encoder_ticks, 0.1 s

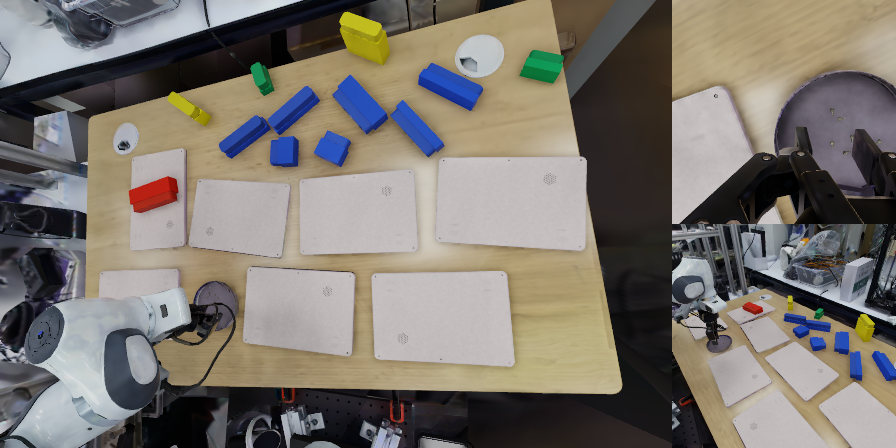R joints 25 4 16 -152 7 154 54, 305 280 49, -8 3 -100, 34 94 0, 37. Camera 459 -199 700, 9 28 -95, 7 -96 -28
2331,2096,2233,324,2123,3798,2663,37

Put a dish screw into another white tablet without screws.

2346,2113,2223,328,2044,3833,2726,36
